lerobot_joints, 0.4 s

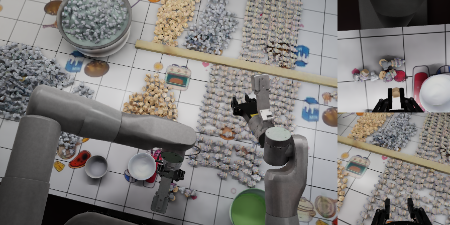R joints 12 25 -10 -106 24 64 10, 520 -202 164, 69 29 -67, 37 -93 -3, 34. L joints -88 7 117 -92 -8 -11 -65, 245 -26 63, -25 1 -97, 5 100 0, 14. Camera 137 -48 1104, 30 6 -95, 21 -98 0
{"right_j1.pos": 12.2, "right_j2.pos": 24.7, "right_j3.pos": -9.8, "right_j4.pos": -106.4, "right_j5.pos": 24.0, "right_j6.pos": 63.7, "right_j7.pos": 9.9, "right_grip.pos": 48, "left_j1.pos": -88.4, "left_j2.pos": 7.4, "left_j3.pos": 117.3, "left_j4.pos": -92.4, "left_j5.pos": -7.7, "left_j6.pos": -11.1, "left_j7.pos": -65.0, "left_grip.pos": 20}

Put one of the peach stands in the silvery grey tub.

{"right_j1.pos": 13.4, "right_j2.pos": 37.9, "right_j3.pos": -18.8, "right_j4.pos": -108.6, "right_j5.pos": 29.5, "right_j6.pos": 60.9, "right_j7.pos": 19.0, "right_grip.pos": 47, "left_j1.pos": -93.3, "left_j2.pos": 17.7, "left_j3.pos": 122.3, "left_j4.pos": -103.1, "left_j5.pos": -7.4, "left_j6.pos": -7.7, "left_j7.pos": -60.3, "left_grip.pos": 0}
